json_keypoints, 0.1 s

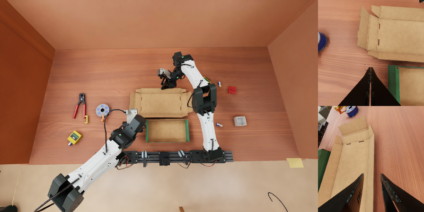R 431 -1 53, -25 65 -71, 95 1 -32, 36. L 201 164 72, 56 2 -83, 5 -100 0, 0. Camera 39 25 878, 30 0 -95, -1 -100 0
{"right": {"points": [460.5, -79.9, 138.8, 404.0, -1.7, 62.0, 457.5, -1.0, 44.1]}, "left": {"points": [134.1, 161.5, 171.5, 201.2, 154.2, 71.8, 200.3, 174.2, 71.7]}}

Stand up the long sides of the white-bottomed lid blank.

{"right": {"points": [460.1, -92.6, 123.3, 403.4, -9.3, 52.5, 454.6, -10.3, 31.9]}, "left": {"points": [134.0, 161.5, 171.4, 201.1, 154.3, 71.6, 200.2, 174.3, 71.6]}}
